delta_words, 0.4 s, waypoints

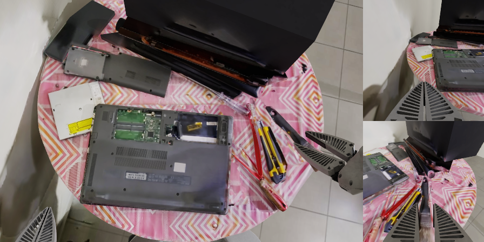R 352 699 148, -49 67 55, 74 -1 67, 35. L -233 684 -20, 4 59 81, 100 1 -5, 0. Base. Camera 770, 7 96 27, 100 -7 0

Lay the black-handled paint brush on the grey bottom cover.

R up 2 away 2 tipaway 0 close 35 L down 1 away 1 tipaway 0 open 1 B499500500
